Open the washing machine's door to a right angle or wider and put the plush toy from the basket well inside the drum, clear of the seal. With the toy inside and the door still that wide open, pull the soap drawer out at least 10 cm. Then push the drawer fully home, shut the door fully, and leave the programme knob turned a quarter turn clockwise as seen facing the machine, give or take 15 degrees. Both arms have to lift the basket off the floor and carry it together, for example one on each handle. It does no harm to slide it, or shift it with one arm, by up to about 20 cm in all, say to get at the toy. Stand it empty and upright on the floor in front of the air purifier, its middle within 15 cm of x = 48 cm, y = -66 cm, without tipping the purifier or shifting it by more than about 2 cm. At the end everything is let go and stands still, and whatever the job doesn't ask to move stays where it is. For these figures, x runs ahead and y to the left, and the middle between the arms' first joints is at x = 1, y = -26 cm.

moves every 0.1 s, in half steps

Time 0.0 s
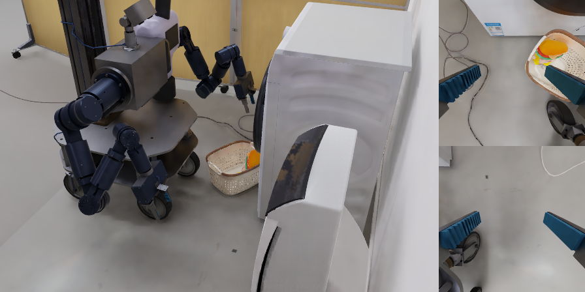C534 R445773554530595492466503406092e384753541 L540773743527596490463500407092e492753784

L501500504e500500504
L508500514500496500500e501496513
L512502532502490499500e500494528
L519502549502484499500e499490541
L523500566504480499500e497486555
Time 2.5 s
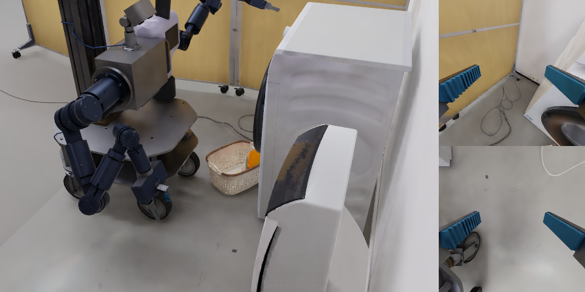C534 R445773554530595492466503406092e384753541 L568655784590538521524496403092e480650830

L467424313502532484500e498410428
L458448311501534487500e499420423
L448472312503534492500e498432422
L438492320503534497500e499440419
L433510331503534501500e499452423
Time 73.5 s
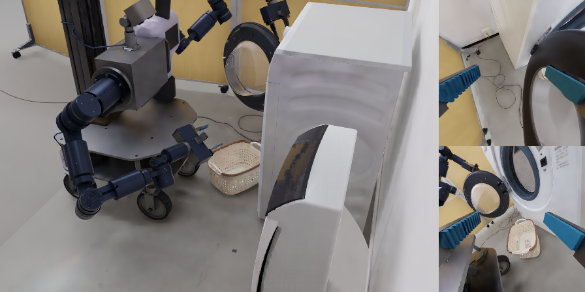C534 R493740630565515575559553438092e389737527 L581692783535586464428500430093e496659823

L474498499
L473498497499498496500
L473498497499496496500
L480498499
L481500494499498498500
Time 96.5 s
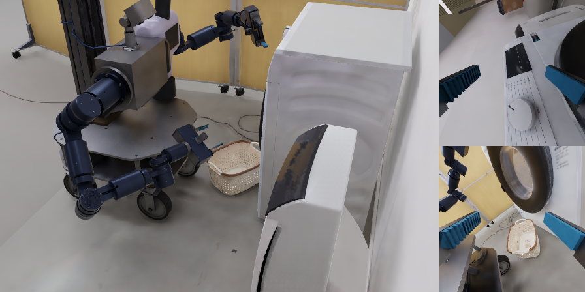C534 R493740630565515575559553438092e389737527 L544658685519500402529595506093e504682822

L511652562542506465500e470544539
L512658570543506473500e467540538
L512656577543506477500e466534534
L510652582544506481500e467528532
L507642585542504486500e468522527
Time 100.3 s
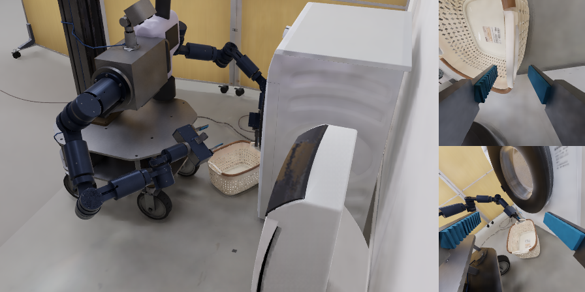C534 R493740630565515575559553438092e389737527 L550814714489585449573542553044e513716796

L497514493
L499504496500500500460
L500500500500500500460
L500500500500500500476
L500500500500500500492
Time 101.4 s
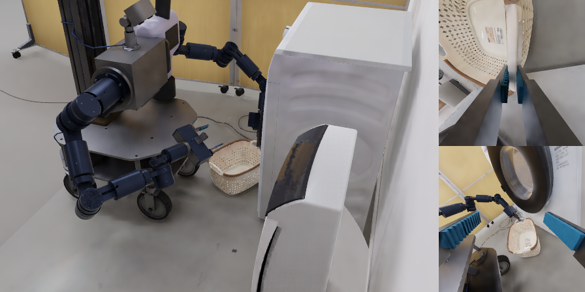C534 R493740630565515575559553438092e389737527 L549812713489585449573542554009e513714797

L488496519500480500493
L488500519500482500493
L488500519500482500493
L484500519500478500493
L487500518499482498493
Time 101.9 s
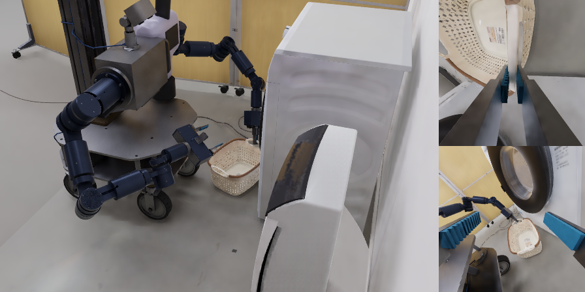C534 R493740630565515575559553438092e389737527 L545812718499585447561543567009e510711807

L487500518499482498493
L483500517500478500493
L484498515500482500493
L485498512500484500493
L487500511502484499493
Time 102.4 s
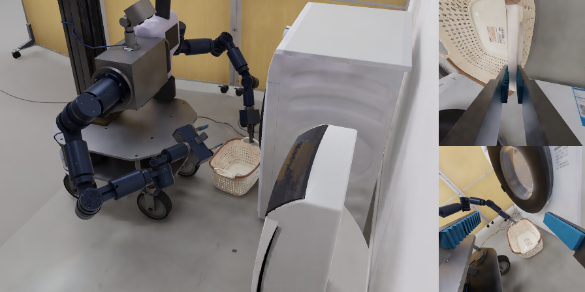C534 R493740630565515575559553438092e389737527 L541812722508585448547543577009e508707814

L489500511501486497493
L490498508499488498493
L490498508500488500493
L491498505500490500493
L493498505499492498493
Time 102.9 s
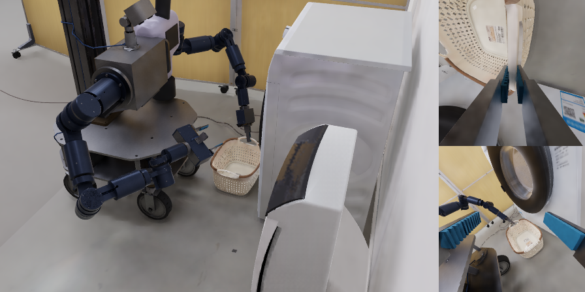C534 R493740630565515575559553438092e389737527 L538812724514585450538542582009e508703815

L491498505499492498493
L493498505500492500493
L495500504502494499493
L496498501501496497493
L500500500
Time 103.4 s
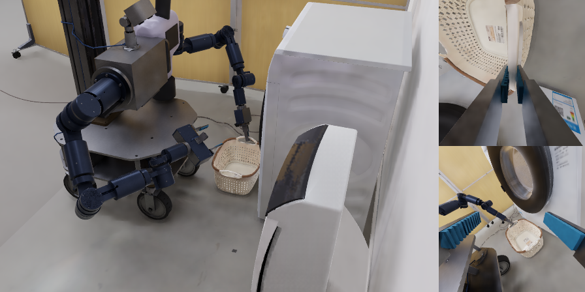C534 R493740630565515575559553438092e389737527 L536812725518585451532542585009e509700814

L500506500
L500506500
L500506500
L500506500
L498506501
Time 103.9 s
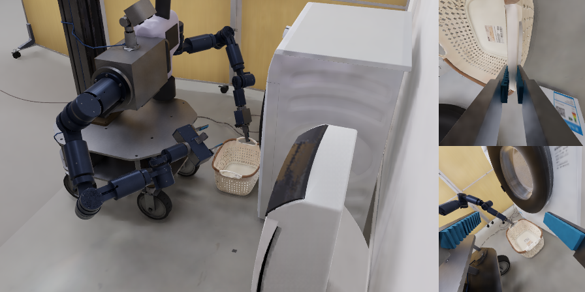C534 R493740630565515575559553438092e389737527 L536813725519585451533542585009e510700814

L498504501
L500504500
L500506500
L498506501
L498504501
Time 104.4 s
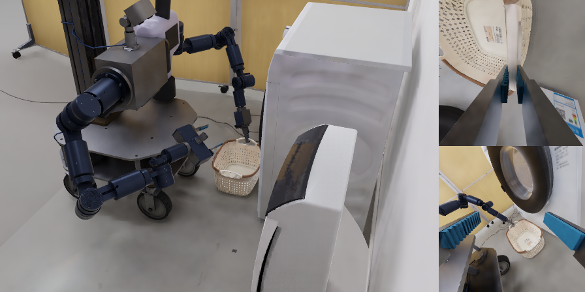C534 R493740630565515575559553438092e389737527 L536814725519585451533542585009e510701813

L500504500
L500506500
L500506500
hold
hold
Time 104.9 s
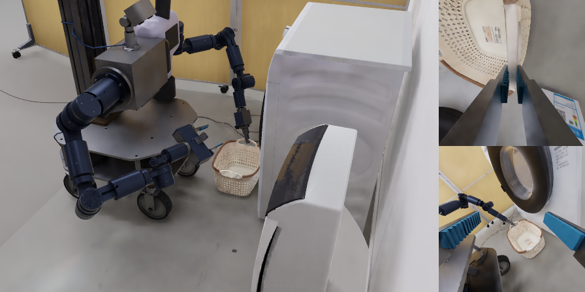C534 R493740630565515575559553438092e390737527 L536815725519585451533542585009e510701813

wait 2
R501504502e503500501
R502510510501498504500e508502505
R504518522501496508500e519506510
R506528532501494513500e528510517
R508538538499494515500e535512523
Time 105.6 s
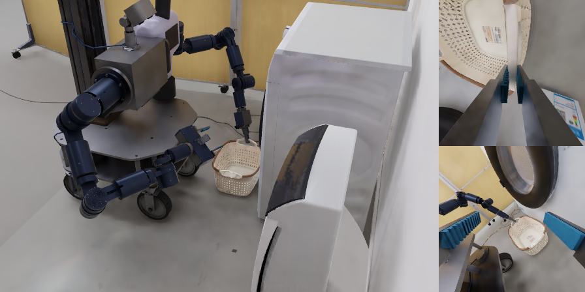C534 R494746634562519576556558440092e394738530 L536815725519585451533542585009e510701813

R508546544499492520500e540512527
R508554550498492522500e547512533
R510562554497494527500e549512539
R509570557496494529500e553510544
R511574556492496531500e557508549
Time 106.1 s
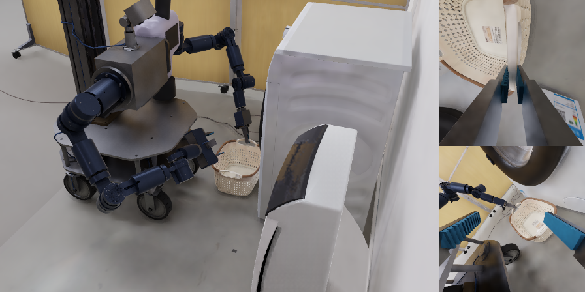C534 R496763648550536579542570442092e407741540 L536815725519585451533542585009e510701813

R512578553489498532500e559506554
R512580547487502533500e556502558
R511580541483506534500e554498558
R514578536481508533500e554494563
R513572527481512529500e550492562
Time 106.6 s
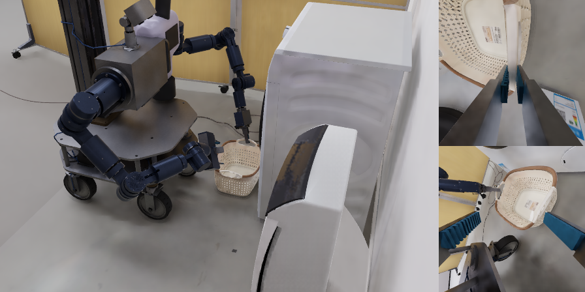C534 R500785659538562569514570430092e422741556 L536815725519585451533542585009e510701813

R514568520480516527500e545490562
R515562511478518526500e541486563
R515552507478520521500e537486563
R515542501479522517500e533484558
R513534495480522516500e527484554
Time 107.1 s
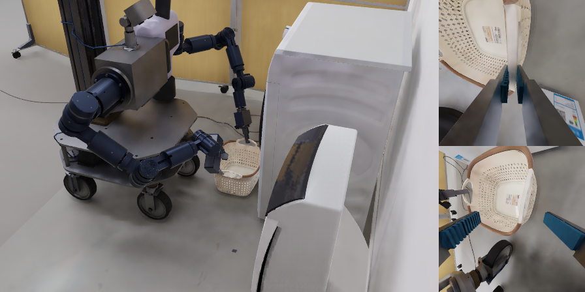C534 R504801660534582547484554418092e431738571 L536815725519585451533542585009e510701813

R514526492481520512500e523484549
R512520493484518508500e518486540
R510512494487514505500e512490532
R509508495493510503500e509492522
R503504497496506501500e504496511
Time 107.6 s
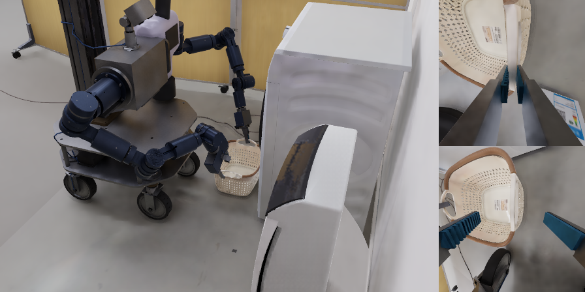C534 R506805658534588532468543415092e435735580 L536815725519585451533542585009e510701813

Re501498504
hold
hold
hold
hold
R506510504500500500460
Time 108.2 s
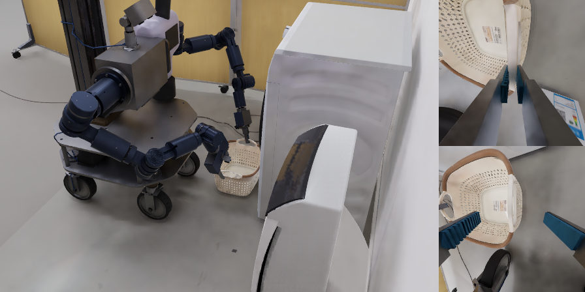C534 R507806657534589531467542415082e435735581 L536815725519585451533542585009e510701813

R509522507500500500460
R508524510500500500469
R508524510500500500486
R508524510
R508524510
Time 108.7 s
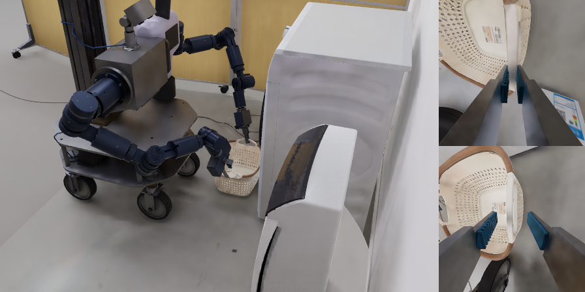C534 R510812659535589531467542415043e435735586 L536815725519585451533542585009e510701813

R508522510
R508520510
R505514507
R501504504500500500460
R501500502500498500460
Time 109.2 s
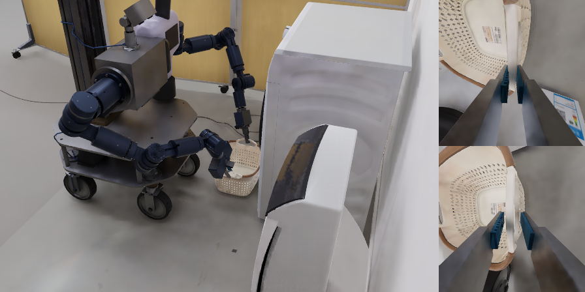C534 R511816661534589531468542415017e435735590 L536815725519585451533542585009e510701813

R500500500500498500476
R500500500500500500491
R500500500500502500491
R500500500501502502492
R499488498 L499488498
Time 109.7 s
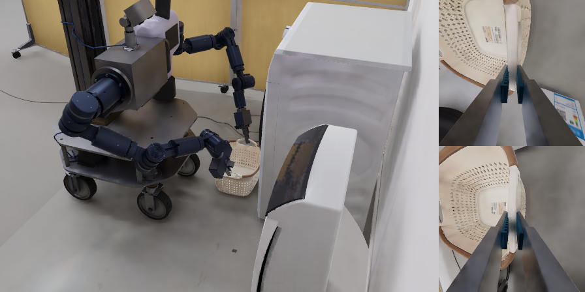C534 R511815662534589531468542415009e435735590 L536815725518585451533542585009e510701813

R499476496 L499476496
R498474494 L499472496
R498474494 L499472496
R498472494 L500472494
R500472494 L500472494
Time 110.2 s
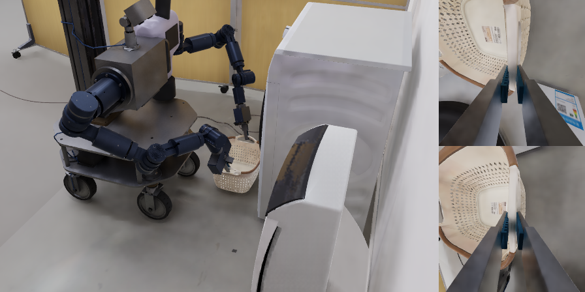C534 R509809660533589531468542415009e436734587 L535808724518585451533542585009e509698814

R500474496 L500472494
R501484497 L501482497
R499494498 L500494500
hold
hold
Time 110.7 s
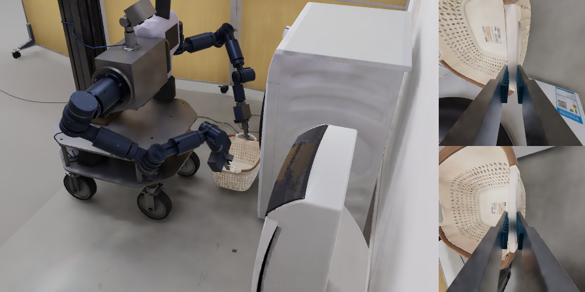C534 R509806660533589531468542415009e437733584 L535805723518585451533542585009e509697815

hold
R498500490 L498500488
R494500479 L493498477
R491500471 L492498473
R491498471 L492500473
R492500473 L492500473
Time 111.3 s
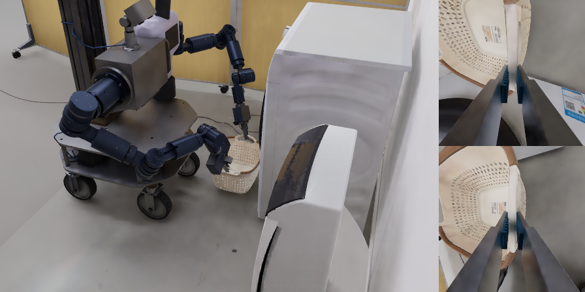C534 R508805654534589532468542415009e436734579 L534804717519585451533542585009e511697811

R494500472 L490500474
R494500472 L490498474
R495500481e487516488 L495500481
R493500481e485518489 L493500481
R491500476 L491500476
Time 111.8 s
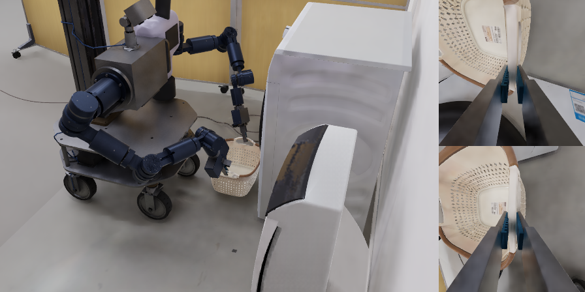C534 R506805648534589531468542415009e433737574 L532804711518585451533542585009e513699807

R492500473 L492500473
R492500473 L492498473
R492500473 L492498473
R492500473 L492500473
R492500473 L490500474
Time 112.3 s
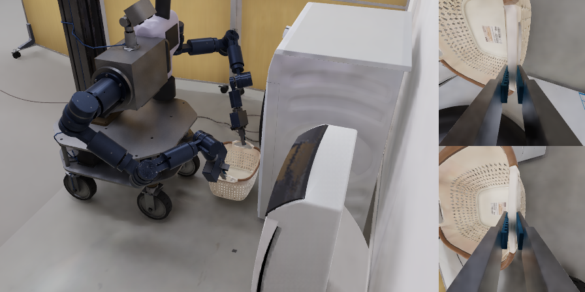C534 R504805640534589531468542415009e430738567 L529804704518585451533542585009e515701801

R495498481 L493500481
R495500481 L493500481
R493500475 L491498478
R492498473 L492498473
R492500473 L492500473
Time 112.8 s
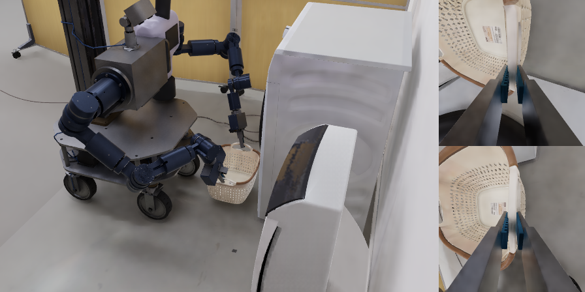C534 R502804634534589531468542415009e427739562 L527803698518585451533542585009e517703796

R494500472 L492500473
R492500473 L490500474
R492500473 L490500474
R495500481 L495500481
R495500481 L495498481
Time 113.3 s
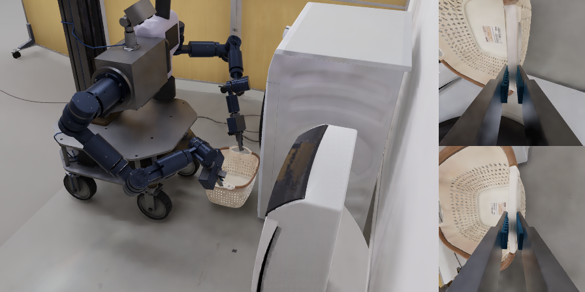C534 R501804628534589531468542415009e424740557 L526803691518585451533542585009e518705790

R493498477 L491498478
R492498473 L490500474
R492500473 L492500473
R492500473 L492500473
R492500473 L490498474
